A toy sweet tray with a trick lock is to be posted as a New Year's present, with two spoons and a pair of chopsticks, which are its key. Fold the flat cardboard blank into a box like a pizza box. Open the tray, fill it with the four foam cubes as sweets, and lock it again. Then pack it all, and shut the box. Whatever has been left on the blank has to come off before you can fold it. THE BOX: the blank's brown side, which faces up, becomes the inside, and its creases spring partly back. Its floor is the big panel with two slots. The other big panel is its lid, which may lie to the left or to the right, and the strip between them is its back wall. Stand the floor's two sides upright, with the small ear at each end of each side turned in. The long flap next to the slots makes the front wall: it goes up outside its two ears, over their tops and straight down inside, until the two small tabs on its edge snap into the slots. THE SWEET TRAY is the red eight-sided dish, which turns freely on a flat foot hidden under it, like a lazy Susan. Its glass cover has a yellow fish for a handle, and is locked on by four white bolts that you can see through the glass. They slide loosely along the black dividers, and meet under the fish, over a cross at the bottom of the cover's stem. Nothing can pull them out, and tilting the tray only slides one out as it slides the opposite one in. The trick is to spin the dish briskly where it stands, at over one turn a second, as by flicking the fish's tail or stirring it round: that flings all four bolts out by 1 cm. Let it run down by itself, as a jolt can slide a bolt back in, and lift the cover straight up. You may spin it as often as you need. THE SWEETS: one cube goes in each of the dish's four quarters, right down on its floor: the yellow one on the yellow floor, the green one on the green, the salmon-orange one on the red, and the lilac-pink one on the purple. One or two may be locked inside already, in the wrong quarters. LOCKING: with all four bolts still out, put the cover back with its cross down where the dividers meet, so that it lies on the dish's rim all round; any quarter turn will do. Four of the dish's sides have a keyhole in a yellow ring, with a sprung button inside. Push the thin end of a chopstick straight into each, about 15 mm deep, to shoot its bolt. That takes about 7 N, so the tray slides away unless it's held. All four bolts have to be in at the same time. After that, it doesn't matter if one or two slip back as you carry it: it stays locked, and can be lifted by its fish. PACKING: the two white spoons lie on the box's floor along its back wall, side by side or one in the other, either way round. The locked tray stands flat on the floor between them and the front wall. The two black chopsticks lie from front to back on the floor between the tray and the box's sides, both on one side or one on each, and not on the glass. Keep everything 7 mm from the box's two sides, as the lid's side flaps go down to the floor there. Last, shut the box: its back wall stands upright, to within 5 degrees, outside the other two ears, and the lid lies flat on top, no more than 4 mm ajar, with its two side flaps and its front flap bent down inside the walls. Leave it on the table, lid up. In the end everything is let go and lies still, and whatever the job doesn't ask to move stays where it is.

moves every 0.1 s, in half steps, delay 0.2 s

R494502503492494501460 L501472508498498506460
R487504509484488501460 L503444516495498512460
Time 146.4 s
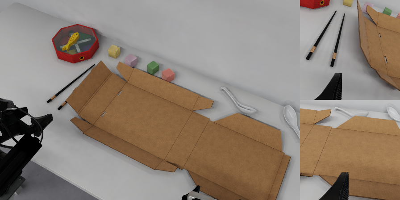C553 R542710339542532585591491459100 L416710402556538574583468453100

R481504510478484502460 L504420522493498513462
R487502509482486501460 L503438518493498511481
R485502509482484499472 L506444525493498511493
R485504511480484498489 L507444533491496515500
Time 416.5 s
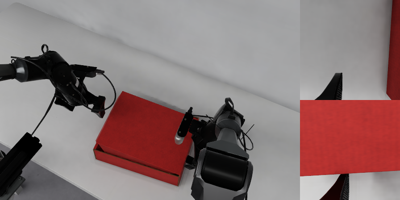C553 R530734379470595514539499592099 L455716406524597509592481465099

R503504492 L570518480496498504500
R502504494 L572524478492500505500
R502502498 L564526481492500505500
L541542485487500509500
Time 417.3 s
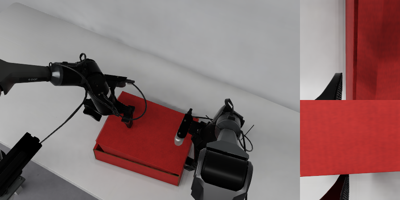C553 R529735378470595513539500592099 L472724400520598500592482467099

R502500500 L531506489
R504500498 L531506485
R504500498 L521508486
L519508486500500506500
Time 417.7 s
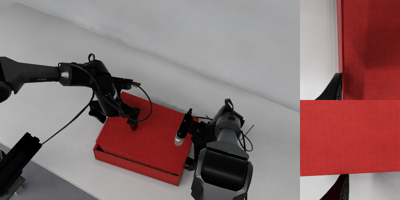C553 R529735378470595513539500592099 L476724400519598499592482466099

L523506486
L523506486
L521508486
R496500502 L517512487503500510500
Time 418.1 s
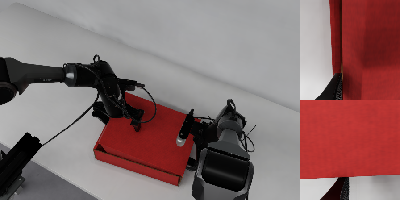C553 R531735377470595513538499592099 L478724399517599499593484466100

R494498501 L515516489506500519500
R494498501 L511520491508500525500
R496500502 L507520493510500527500
R496500502 L504514494506500519500
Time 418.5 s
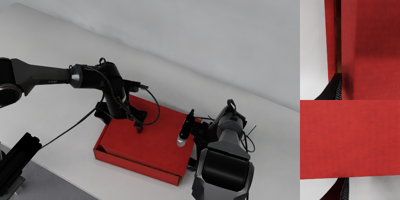C553 R531735377471595513538499592099 L479725398509600501594492466100

L504510494505500510500
L504506496
L504506494
L504506496
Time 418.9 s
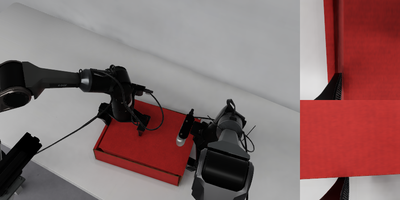C553 R531735377471595513539499592099 L479727398502600504594499467100

L504506496
L504504496
L504502496
L504502496
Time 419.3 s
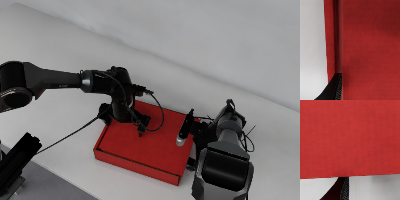C553 R530735377470595513539499592099 L479727398501600504594501467100

hold
hold
L498500504
L498500504
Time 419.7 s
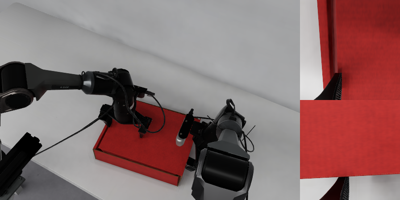C553 R530735378470595513539499592099 L480727397501600505594501466100

hold
L479502508
L463502515498500498500
L463500515
R500500500 L469500513495502492500
R498500500 L475504508489502485500
L488510503486502479500
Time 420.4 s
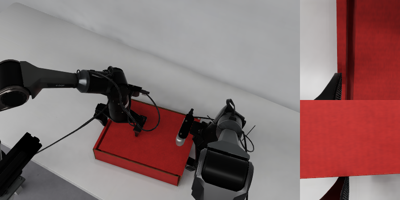C553 R530735378470595513539499592099 L475728399502600504594499467100

L498512498486502477500
L502508496491502483500
R494500501 L506506495495502490500
R492500503 L509506493497502492500
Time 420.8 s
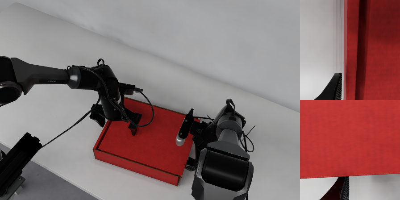C553 R530735378470595513539499592099 L475730400512599497594488467100

R490500503 L511506491497502492500
R490500503 L511506493497502494500
R484498505 L510504495499502494500
R479498506 L510504495
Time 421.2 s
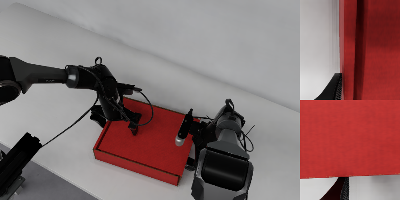C553 R530735378471595513538499593099 L475730400515599495593484467100

R481498506 L510504495
R481498506 L511504493
R483498507500504504500 L511504493
R483498507500504506500 L510504495
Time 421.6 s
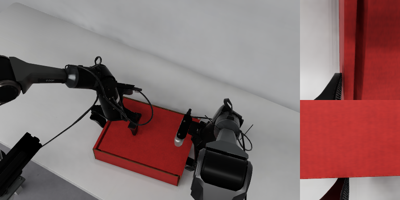C553 R530735378472595513537498593099 L475730400516599495593484467100

R483498507500504506500 L510504495
R483498507500504504500 L510504495
R483498507500504504500 L510504495
R483498507500504504500 L510504495
R483498507500504504500 L510504495
R483498507500504504500 L510504495
R483498507500504504500 L510504495
R483498507500504506500 L510504495
R483498507500504506500 L510504495
R483498507500504504500 L511504493
R481498506500504504500 L506504495499500494487
R479498508500504504500 L504504496497500492487
R479498508500504506500 L502504496497500492491
R483498507 L504504494497500490500
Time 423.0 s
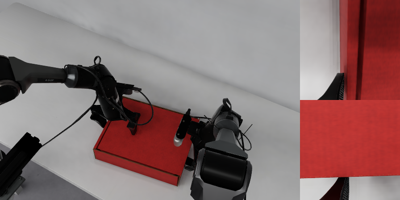C553 R529735378472595513537498593099 L474730400516599495593483467093

R483498507 L506504495499500492500
R483498507 L506504495499500494500
R485498507 L509502493
R485498507 L509502493
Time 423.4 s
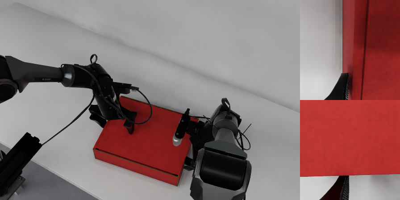C553 R529735378472595513537498593099 L474731400519598494592480467088

R485498507 L509502493
R485498507 L509502493
R485498507 L509502493
R485498507 L509502493
R485498507 L509502493
R483498507 L508502495
R485498507 L509502493
R485498507 L509502493
R485498507 L509502493
R485498507 L509502493
R485498507 L509502493
R510488497 L484488503
R537478487502504504500 L459472511502500494500
R552474482 L449466514
R560452481506500499500 L438456521508500495500
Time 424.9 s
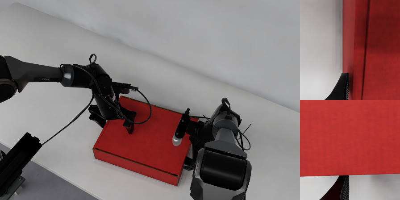C553 R528734378470595513539500592099 L472730400520598493592479467087

R566436477509496493500 L430452524513500493500
R558434477507494491500 L432456520512500495500
R558430475507494489500 L430454524515500493500
R560432473505494488500 L432456526515502493500
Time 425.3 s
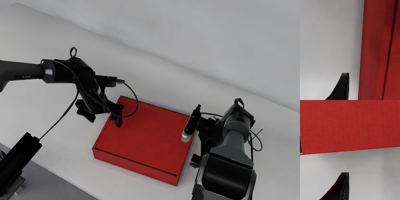C553 R535725377469593519543496590099 L463723403524597498592476468087

R558436473505494488500 L432458524514502495500
R548458476503494490500 L453470516512502497500
R538480477499494490500 L457476512510502499500
R530494480497494492500 L459480511508502501500
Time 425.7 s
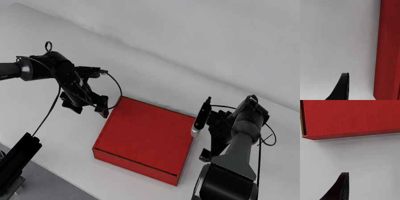C553 R540715376471593523543491590099 L454717407529596505591474467087

R528498482497494492500 L459478511508502501500
R528498482499494492500 L461480507506502500500
R527500484499494492500 L465484505
R527500484497494492500 L470486504504502502500
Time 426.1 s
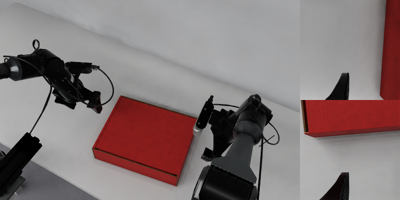C553 R540714376471593523543491590099 L450714409531595509590474466087

R521500486497494494500 L472488502504502502500
R513500491 L472488502504502500500
R506500497 L472488502
L476490500
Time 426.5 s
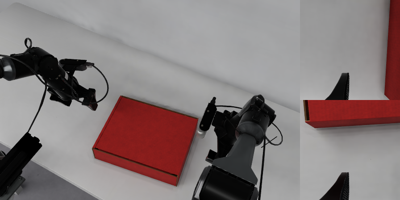C553 R543714374473594521540491591099 L447713410531594511590474465087

L484492497
L488494495
L489496493
L491496493
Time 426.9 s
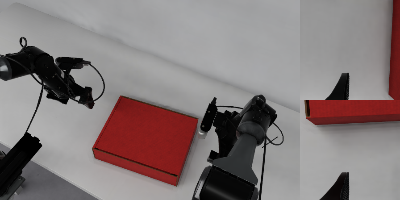C553 R543714373474594521540490591099 L445712411532594512590474465087

L491496493
L492496495
L494498498
hold
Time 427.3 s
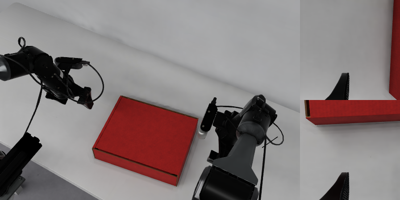C553 R543714373474594521540490591099 L444711411531594511590475465087

hold
hold
hold
hold
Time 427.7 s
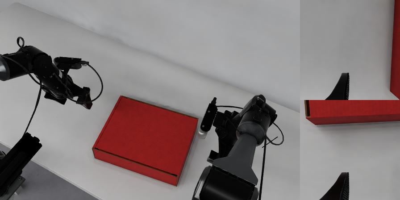C553 R543714373474594521540490591099 L444711410531594511590475464087

hold
hold
hold
hold
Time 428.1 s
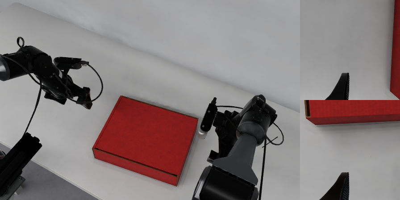C553 R543714373474594521540490591099 L444711410531594511590475464087

hold
hold
hold
hold
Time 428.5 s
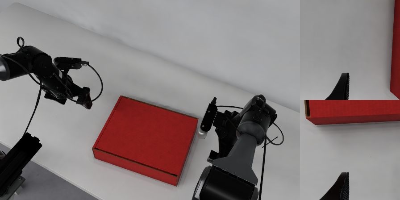C553 R543714373474594521540490591099 L444711410531594511590475464087

hold
hold
hold
hold
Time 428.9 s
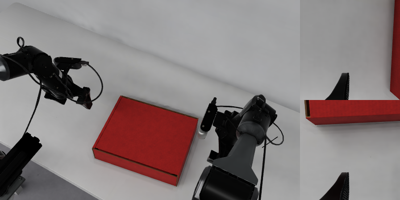C553 R543714373474594521540490591099 L444711410531594511590475464087

done
